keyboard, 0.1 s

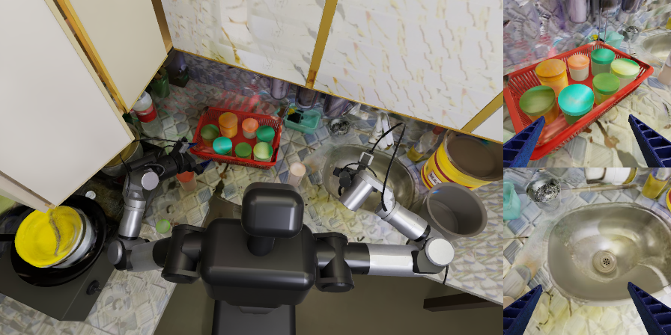R 422 1061 528, 30 73 61, 90 0 -44, 103. L -189 1076 641, 69 35 63, 67 0 -74, 102. Camera 1269, 1 88 47, 100 -1 0

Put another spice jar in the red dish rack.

L> a18 f5 s24 k1 q1
